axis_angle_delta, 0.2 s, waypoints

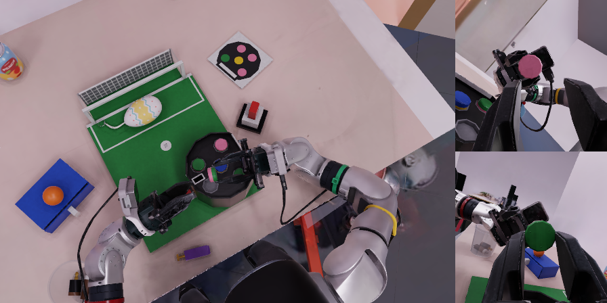R 273 -56 192, 15 93 33, 88 -28 38, 26. L 274 11 187, -1 -94 34, -69 25 68, 36. Camera 93 36 915, 27 -17 -95, -52 -85 0

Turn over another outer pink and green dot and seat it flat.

right position: -0.1 -0.2 0.3; rotation: 0.91 -0.41 -0.01 5.1; gripper: 0.0
left position: 0.3 -1.8 -0.4; rotation: 0.88 -0.35 -0.32 1.1; gripper: 3.7
